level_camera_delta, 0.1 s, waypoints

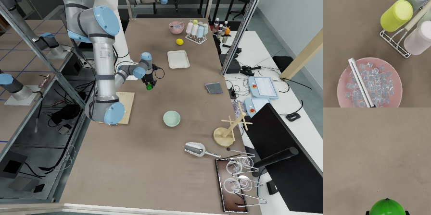R -128 915 850, 0 100 0, 92 0 -40, 49. L 166 731 1909, 18 98 0, -2 0 -100, 88. Camera 1009, -2 83 56, 100 3 0

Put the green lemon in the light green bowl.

R504478492500501500460
